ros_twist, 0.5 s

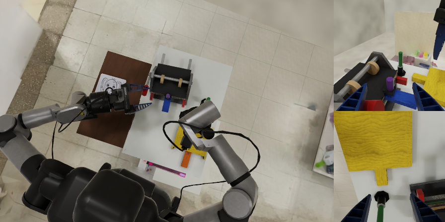R 413 -154 152, 10 0 -100, -3 100 0, 51. L 426 61 184, 54 -83 -11, -84 -55 -1, 59. Camera 228 -119 1245, 16 8 -98, 41 -91 0

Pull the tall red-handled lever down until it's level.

right_twist: {linear: {x: 0.000, y: -0.001, z: 0.000}, angular: {x: 0.00, y: 0.00, z: 0.00}}
right_gripper: {position: 0.050}
left_twist: {linear: {x: -0.025, y: -0.004, z: -0.062}, angular: {x: 0.12, y: 0.08, z: -0.06}}
left_gripper: {position: 0.060}
